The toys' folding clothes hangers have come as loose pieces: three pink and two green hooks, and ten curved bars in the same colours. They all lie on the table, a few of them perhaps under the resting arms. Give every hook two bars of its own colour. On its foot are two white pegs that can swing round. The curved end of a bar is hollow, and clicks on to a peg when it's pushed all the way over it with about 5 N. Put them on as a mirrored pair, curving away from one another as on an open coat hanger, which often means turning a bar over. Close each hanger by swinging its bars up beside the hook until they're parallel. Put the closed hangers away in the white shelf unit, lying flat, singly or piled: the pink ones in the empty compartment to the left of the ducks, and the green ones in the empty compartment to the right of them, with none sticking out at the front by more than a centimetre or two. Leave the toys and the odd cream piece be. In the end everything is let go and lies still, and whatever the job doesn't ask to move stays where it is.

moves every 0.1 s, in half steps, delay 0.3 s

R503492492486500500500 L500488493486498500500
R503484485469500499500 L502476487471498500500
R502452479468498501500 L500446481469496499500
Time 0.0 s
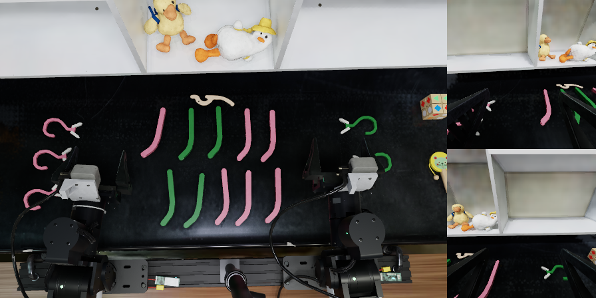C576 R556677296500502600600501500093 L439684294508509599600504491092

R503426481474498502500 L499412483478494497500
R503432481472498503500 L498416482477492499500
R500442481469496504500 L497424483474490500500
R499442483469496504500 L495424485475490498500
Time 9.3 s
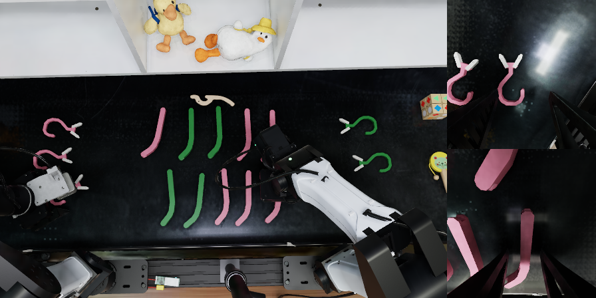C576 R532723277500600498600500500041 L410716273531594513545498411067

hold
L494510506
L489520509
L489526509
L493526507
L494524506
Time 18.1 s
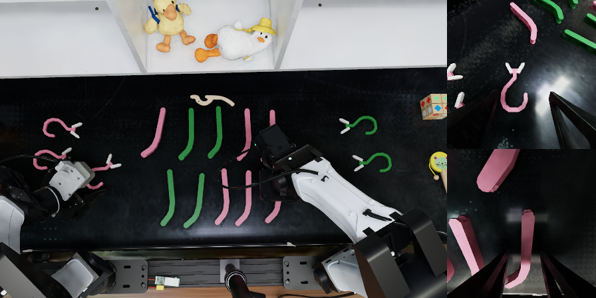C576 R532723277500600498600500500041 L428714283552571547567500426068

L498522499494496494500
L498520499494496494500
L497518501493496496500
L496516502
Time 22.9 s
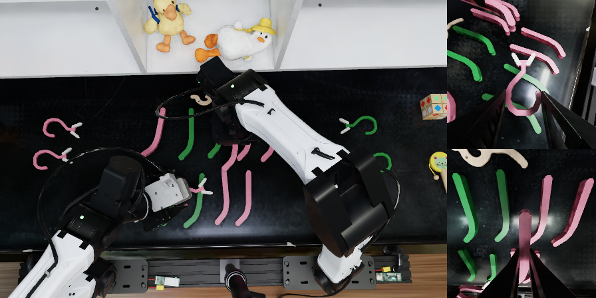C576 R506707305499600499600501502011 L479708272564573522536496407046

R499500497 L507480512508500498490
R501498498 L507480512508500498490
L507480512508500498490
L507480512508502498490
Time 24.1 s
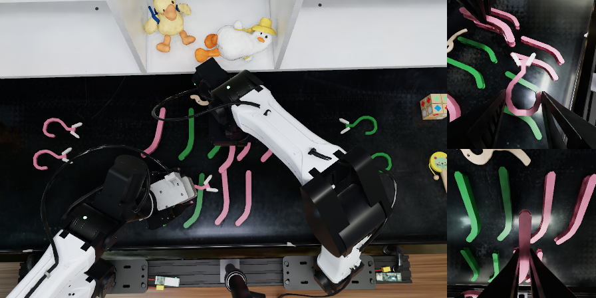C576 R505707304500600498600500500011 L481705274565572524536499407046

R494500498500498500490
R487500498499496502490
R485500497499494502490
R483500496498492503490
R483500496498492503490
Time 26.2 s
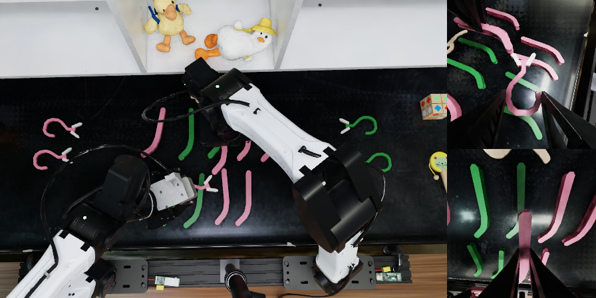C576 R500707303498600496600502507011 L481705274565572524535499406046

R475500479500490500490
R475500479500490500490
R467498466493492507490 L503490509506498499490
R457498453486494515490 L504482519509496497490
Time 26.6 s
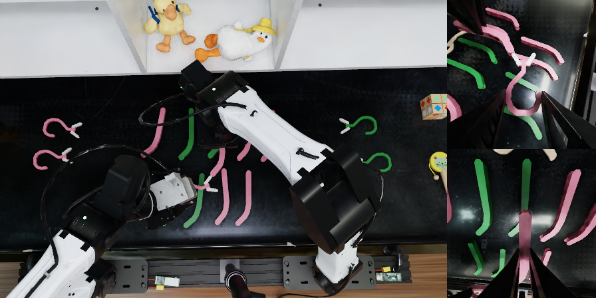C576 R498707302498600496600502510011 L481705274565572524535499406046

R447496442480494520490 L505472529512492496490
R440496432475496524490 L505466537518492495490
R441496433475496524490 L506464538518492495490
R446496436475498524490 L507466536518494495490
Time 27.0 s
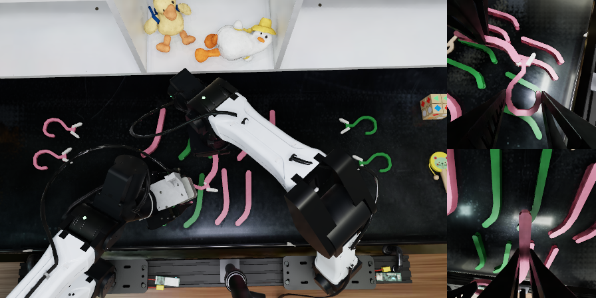C576 R495707298498600495599503515011 L481705274565572524535499406046

R449496435475498524490 L507464536518494495490
R459496449481498518490 L506474528514494497490
R469498460486498515490 L505480522511496498490
R476498467488498511490 L503484517508496498490
R476498467488498511490 L503484517508496498490
R480498475492498509490 L503488514508498498490
R484498480493500507490 L502490511506498499490
R489498483497500505490 L502494508
R492498487498500503490 L501496506503498499490
R496500492501500503490 L501498503
R499500497503500499490 L500502500500500500490
R501500498
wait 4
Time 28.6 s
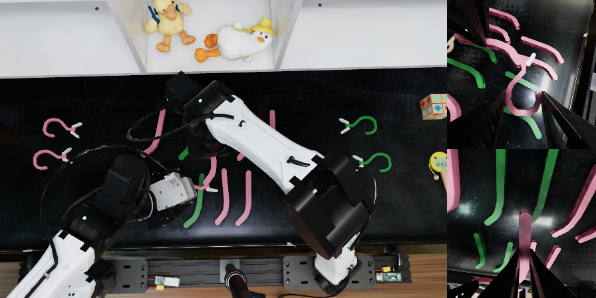C576 R493707297498600495598503517011 L481705274565572524536499407046

R501490498503500499530
R501480498502500501530
R503462499502500501521
R504444505 L499504497
R509424494505502503500 L487490494491492499490
R516414479508502505500 L476478489484486499490
R522406467508504505500 L469462489482480495490
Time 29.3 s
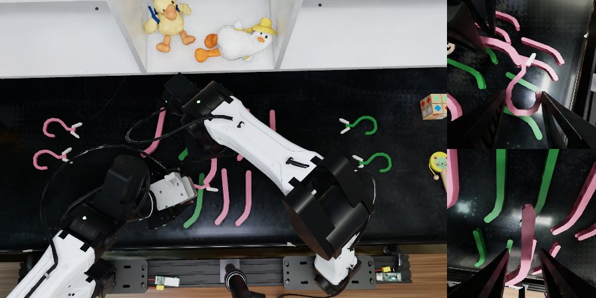C576 R494706296499600494598502518040 L481705274565572524536499407046

R528428454508506505500 L465442503481474492490
R536456445505508503500 L457436507477468492490
R544504440503508499500 L457436522473468490490
R543538445501508496500 L458438535473468490490
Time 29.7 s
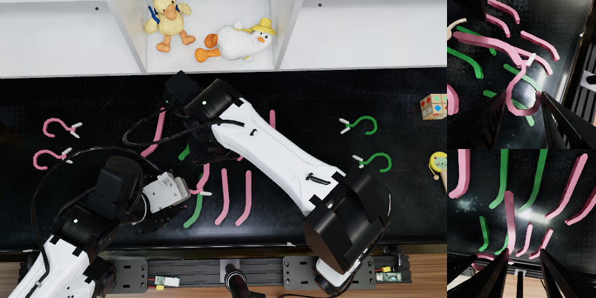C576 R496694292498600495598503519040 L477702271563575522542491410046

R536558457501508496500 L464444543471468490490
R532564466501508496500 L468454546471470490490
R526556474502510497500 L474464543469470492490
R526548479502508497500 L479468539469468492490
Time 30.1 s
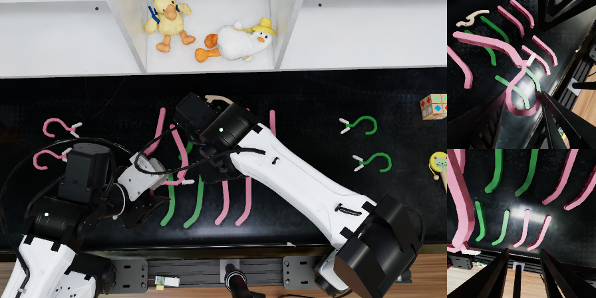C576 R500695282497600496598504518040 L469692275561576522558476422046

R522538485503508495500 L482476534468466491490
R519532489503508495500 L483480530467464492490
R517526492503508495500 L486484524465464491490
R518524495503508495500 L488486521464462493490
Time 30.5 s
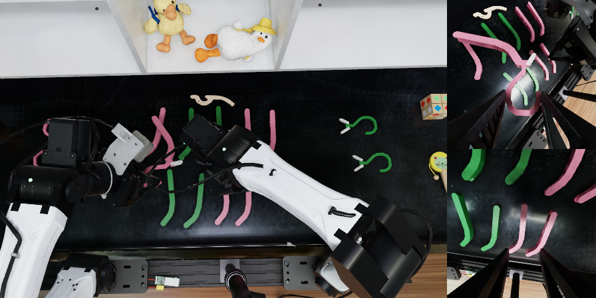C576 R503706278498600496599503516040 L465687282560578519568463437046

R517522497503508495500 L489490517462462492490
R517522497503508495500 L490492515461460494490
R517522497502508494500 L488492514461460494490
R517522497502508494500 L490492512461460494490
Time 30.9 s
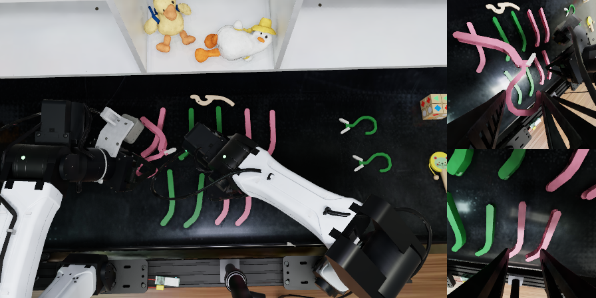C576 R503710277498600497599503514040 L463685286559579516576452457046

R517522497502506494500 L488492514470468495490
R517524497500506493500 L488492514479476496490
R518520498500506493500 L490492508488484497490
R517516499500506493500 L493496503491490499490
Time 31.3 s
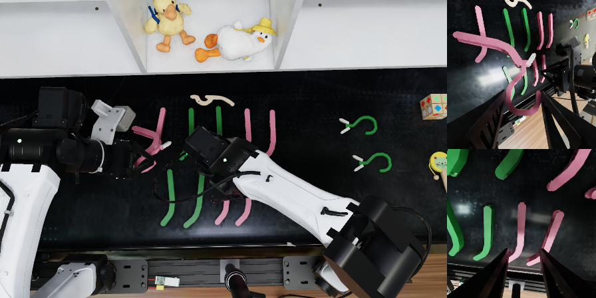C576 R503712276497600498599503513040 L462683288559580512580445478046

R518514498500504493500 L496498499494494498490
R518514498500504493500 L496498499494496498490
R517514497500504493500 L496498499496496499490
R516512498500504493500
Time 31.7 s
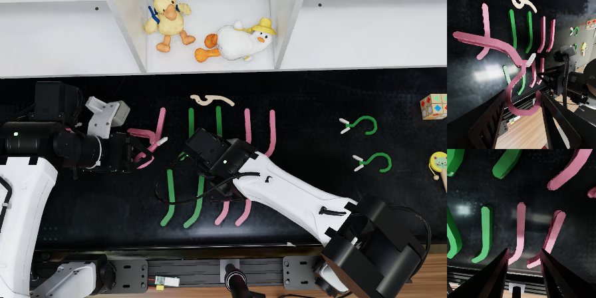C576 R503713276497600499599503512040 L461683290559580512581442489046

R513510499499504494500
R509506501
R507504500
R504502501
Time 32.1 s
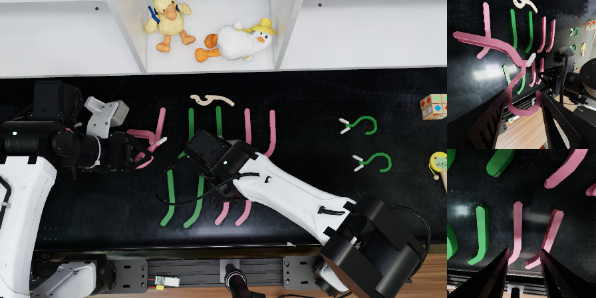C576 R504714276499600499599501511040 L460682290559580512581442491046

hold
hold
hold
R493510507
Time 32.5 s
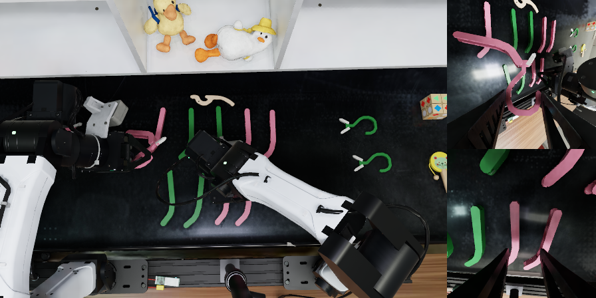C576 R505715276500600498599500511040 L460682290559580511581442492046

R486518515
R487516513
R485510516
R480506520
R481502518
R481500518504500505500
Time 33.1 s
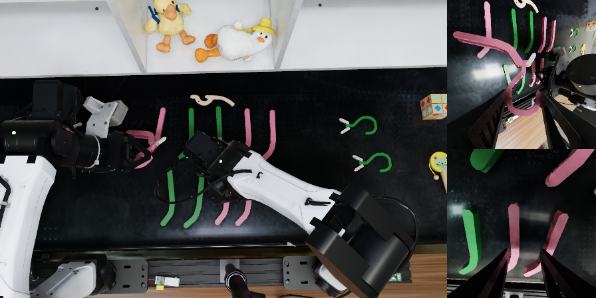C576 R505718276502600497599498511040 L460682290559580511581442492046

R479500522506500506500
R480498520504500505500
R482500517
R480500520504500505500
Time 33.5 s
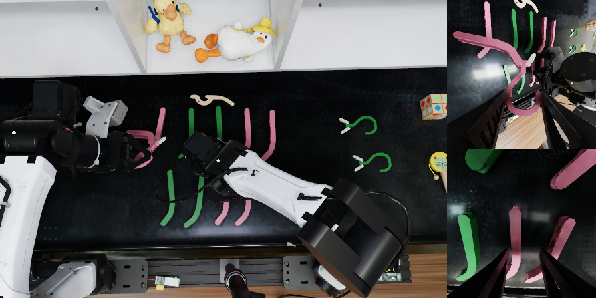C576 R504721277502600497599498511040 L460682290559580511581442492046

R476500522506500506500
R476500522506500506500
R480496520506500506500
R481494518504500505500
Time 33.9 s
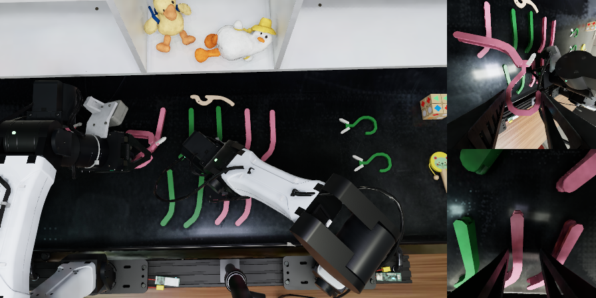C576 R503723277503600496599498511040 L460682290559580511581442492046

R485494516
R485494516
R485494516
R485494516
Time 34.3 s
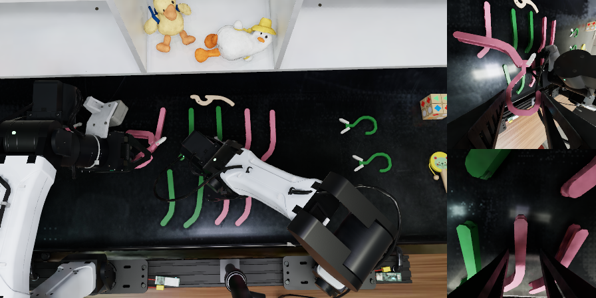C576 R502724278502600497599499511040 L460682290559580511581442492046

R488494511
R493494507
R494494506
R495496504
R496496502
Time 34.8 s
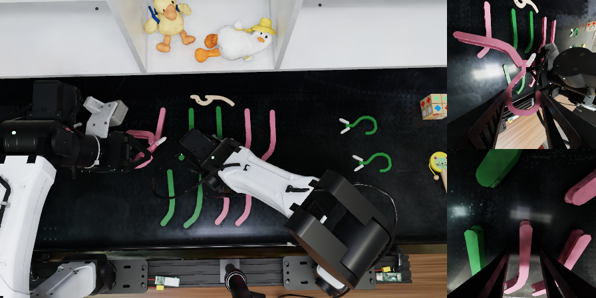C576 R501724279501600498599499510040 L460682290559580511581442492046

hold
hold
R500498500500498500460
R500498500500498500460
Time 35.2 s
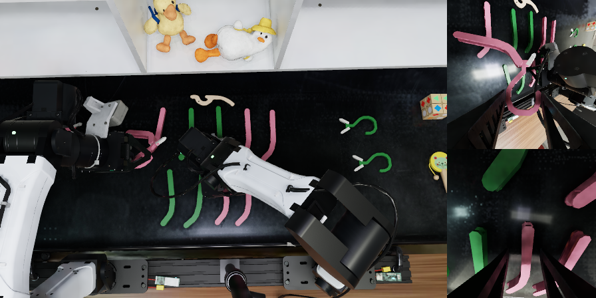C576 R501723280500600498599500510040 L460682290559580511581442492046

R500498500500498500485
R501500498500500500490
R501500498500500500490
R501500498500500500490
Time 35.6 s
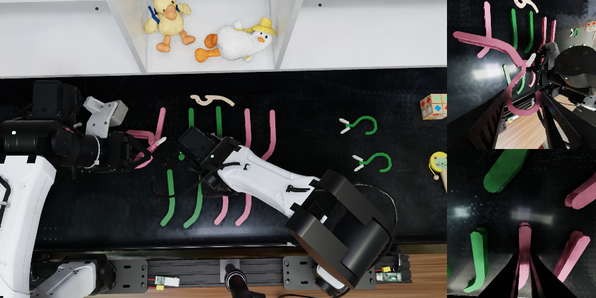C576 R500723280500600498599500510011 L460682290559580511581442492046

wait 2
R501476498
R501452498
R499438509513502513490
R495430523527502528490
R505434525533504534490
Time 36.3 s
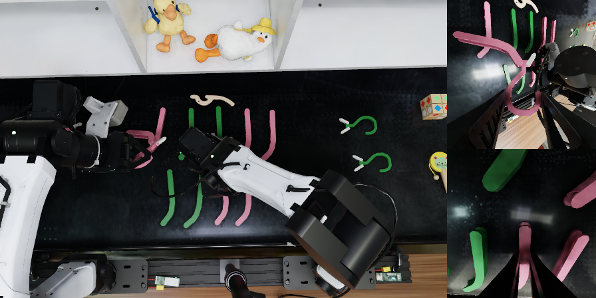C576 R501722279502600497599499510011 L460682290559580511581442492046

R525450516529506529490
R532462514528506526490
R531464515528504526490
R530464517528504526490
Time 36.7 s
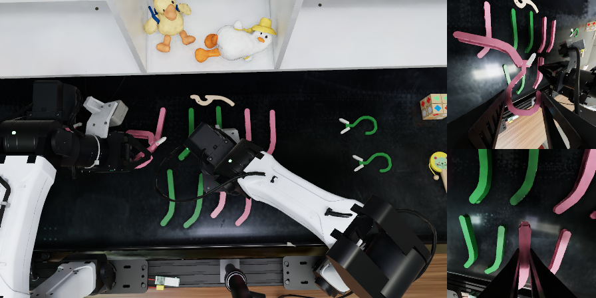C576 R499711284485598512599514509011 L460682290559580511581442492046

R528464516528504526490
R526466515528502526490 L527494492491498489490
R526468512527502528490 L554488483481496478490
R523470513526500529490 L573484476473494468490
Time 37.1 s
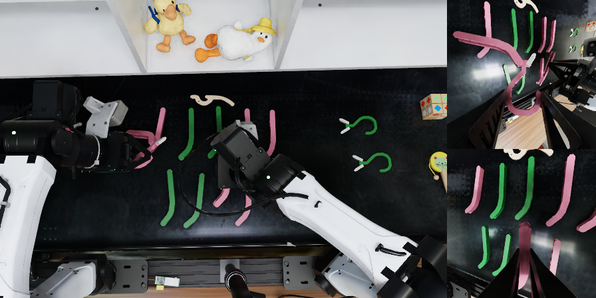C576 R502703289469590531595529509011 L460682290559580511581442492046

R522472510526500529490 L584480471469494463490
R521474509525498528490 L578484472466492461490
R519476508525498528490 L570488470463492461490
R516476508523498530490 L559496469459492461490
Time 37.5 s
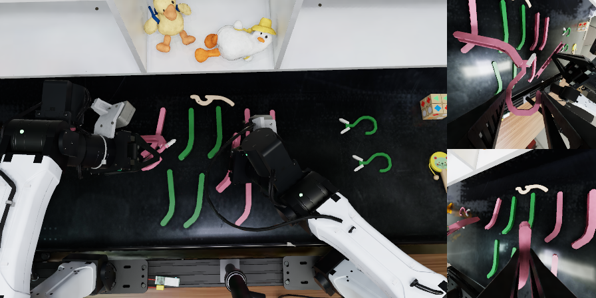C576 R506695295456575550589544513011 L466680288565575507576435497046

R514476507523496530490 L552500467457492460490
R513478509523496530490 L546500470457494460490
R512478508523496530490 L541498470459494461490
R511480505522496529490 L536498474460496459490
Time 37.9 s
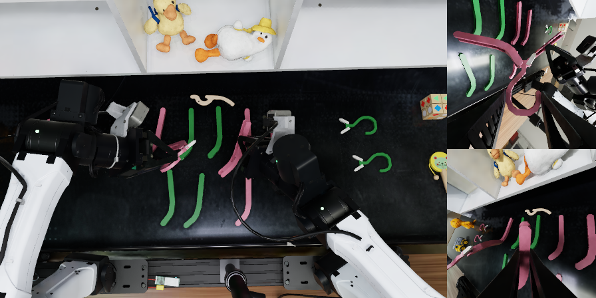C576 R510687300446554565581556520011 L476677287578562502562422510046

R511482505521496530490 L532498473460496459490
R510482507520496532490 L529498474460496462490
R508492505515496529490 L526496474463498466490
R504512498503494521490 L521498475469498475490
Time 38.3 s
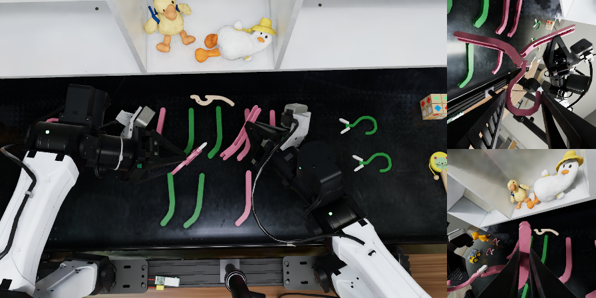C576 R513678305440529575571564531011 L481676285588547497546415525046

R501516496494492513490 L518500476476500482490
R499510494491494506490 L516502475482502491490
R498502496492494504490 L515502474486504493490
R498494499495494504490 L514502476492504495490
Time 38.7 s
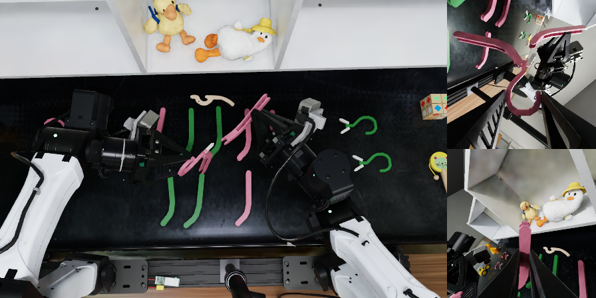C576 R515672309438509578561568541011 L484675285594533496532413537046

R499480502501496506490 L513504477493504496490
R494476501501496506490 L511502476493504496490
R489476498501496506490 L508504477495504497490
R486474496501496506490 L507504476495504497490
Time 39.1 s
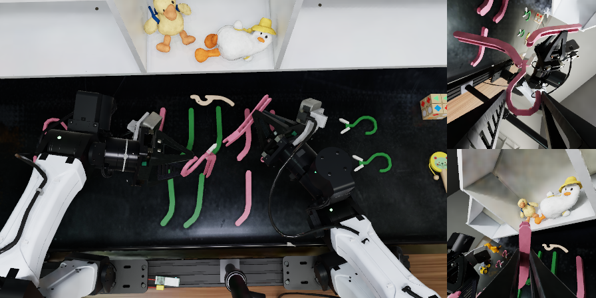C576 R516674309438511578561570538011 L485675285595530495530414541046

R486474496502496504490 L507504478497504498490
R489476495502496504490 L507504478497504498490
R489480495502496504490 L505502484
R491482496502496504490 L502502489
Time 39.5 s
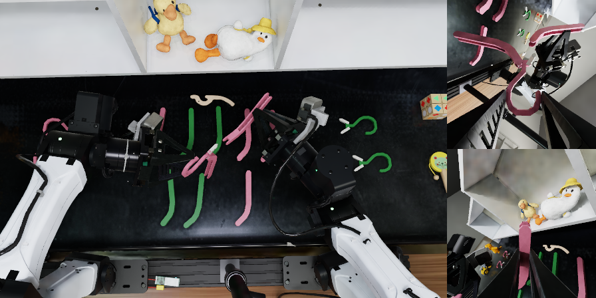C576 R516673309438511578560570538011 L485675284595530494530414542046

R491484496502496504490 L502502494
R491484496502496504490
R491486496
R494490498
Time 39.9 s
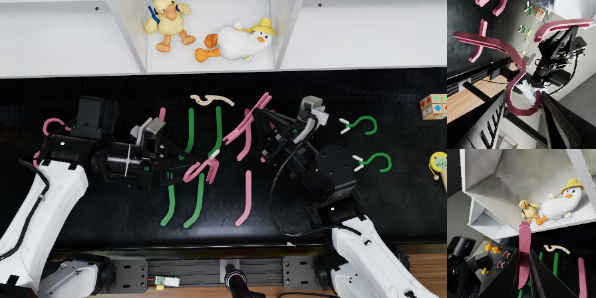C576 R515672309438511577560570538011 L486675282595529493530414543046

R497496498
hold
hold
hold
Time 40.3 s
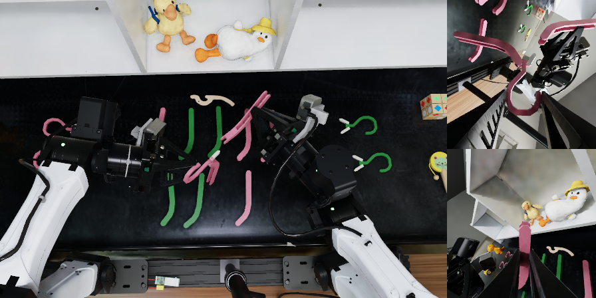C576 R514670309437509577559571540011 L486676281595529492529414543046

hold
R499502494500496500490
R496504488497494501490
R495506482497490501490
R496506481496490502490
R495508485496492499490
R499512490496496499490
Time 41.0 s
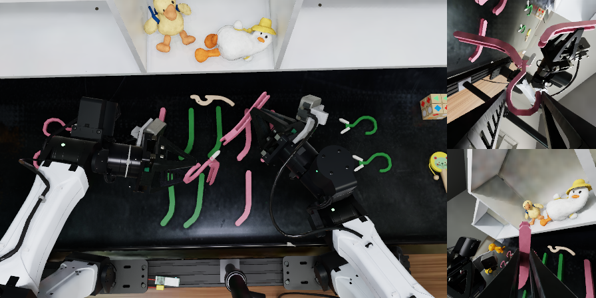C576 R514670308436509576558571540011 L486676281595529492529414542046

R502512497
R502510497
R502510497
R504510498
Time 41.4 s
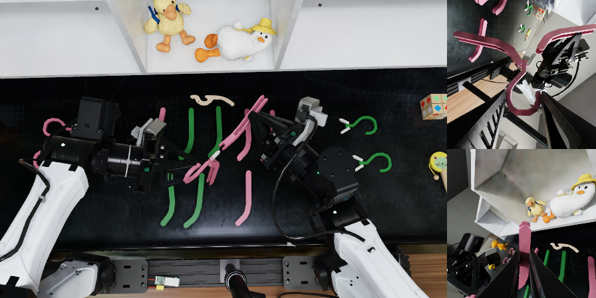C576 R513669306433510574556572541011 L486676281595529492529414542046

R504510498
R502510497
R502510497
R504510498
R501510498
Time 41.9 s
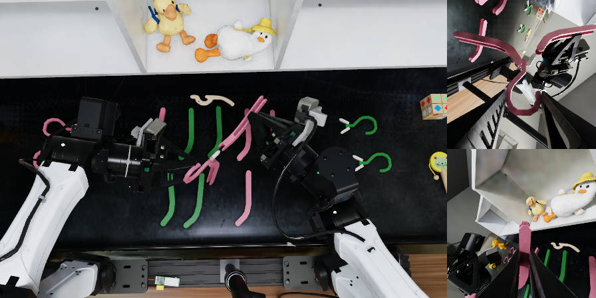C576 R513669306432510573556572542011 L486676281595529492529414542046

R503506499
R502504501
hold
hold
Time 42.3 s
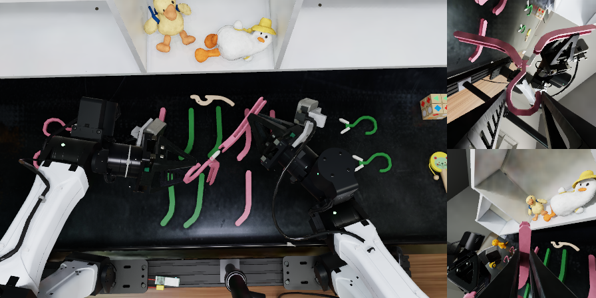C576 R513670306432510573555572542011 L486676281595529492529414542046

hold
R493502496500498500490
R487502491500494500490
R480502487498492499490
R474500485500490500490
R458498465497478501490 L499496504503500499490
R448500449496468502490 L502494508506500499490
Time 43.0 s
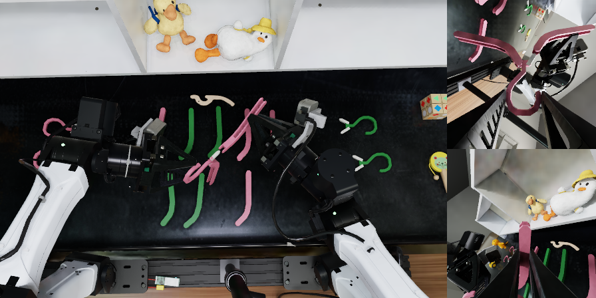C576 R513670305432510573555572542011 L486676281595529492529414542046

R439498436496460502490 L501490513508500498490
R433500427496454502490 L499490516511500498490
R439502433494456501490 L499490516510500499490
R442504435494458501490 L499490516510500499490
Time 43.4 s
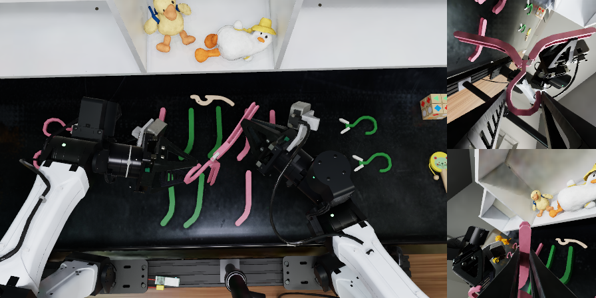C576 R509670303428510569553572545011 L486676281595529492530414542046

R445502438493458503490 L499488516511500498490
R457500453497468501490 L500490514509500497490
R466498464497476501490 L500492512507500497490
R473498472500482500490 L498492511
